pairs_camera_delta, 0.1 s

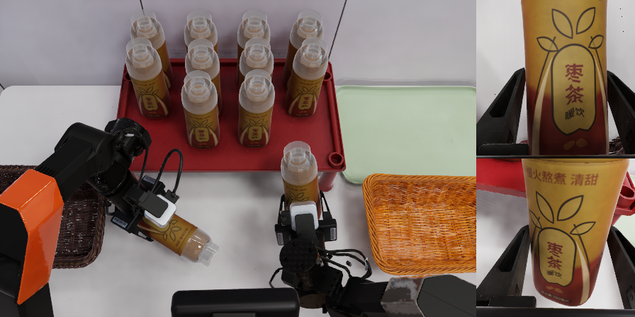R 121 74 791, 1 -75 67, 98 -11 -14, 65. L -151 125 814, 39 59 71, -53 77 -35, 65. Camera 862, 1 -46 -89

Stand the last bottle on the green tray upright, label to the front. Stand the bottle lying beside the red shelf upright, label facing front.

R: position x=-39 y=+17 z=+25 rotation rx=-0.2 ry=-9.0 rz=-1.3 grip=-15 | L: position x=+25 y=+38 z=+19 rotation rx=-4.5 ry=+7.0 rz=+11.3 grip=-14
